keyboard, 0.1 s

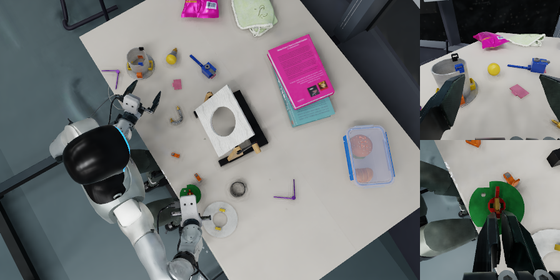R -63 1168 82, -7 70 71, 100 0 10, 3. L -209 1118 450, 44 4 90, 90 5 -44, 82. Camera 1229, 0 97 24, 100 0 0

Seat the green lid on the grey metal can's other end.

R> x3 L> a4 f4 w10 q4 l1
